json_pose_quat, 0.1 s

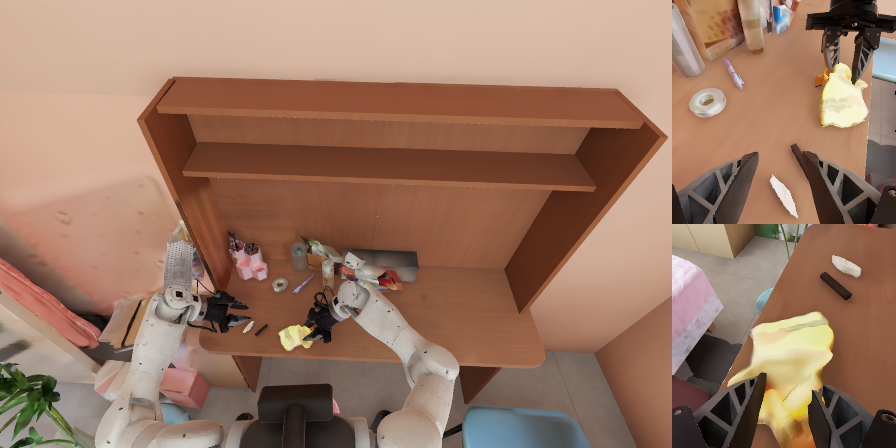R 421 25 32, -18 68 -71, 97 25 0, 25. L 467 229 97, 23 -71 -67, -95 -31 0, 36. Camera -119 -59 1170, 68 -2 -73, -2 -100 1
{"right": {"position": [0.421, 0.025, 0.032], "rotation": [0.301, -0.568, -0.730, -0.231], "gripper": 0.025}, "left": {"position": [0.467, 0.229, 0.097], "rotation": [0.240, 0.740, -0.535, 0.331], "gripper": 0.036}}

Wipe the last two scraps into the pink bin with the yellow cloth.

{"right": {"position": [0.440, 0.034, 0.033], "rotation": [0.299, -0.555, -0.743, -0.225], "gripper": 0.000}, "left": {"rotation": [0.239, 0.740, -0.535, 0.331], "gripper": 0.035}}
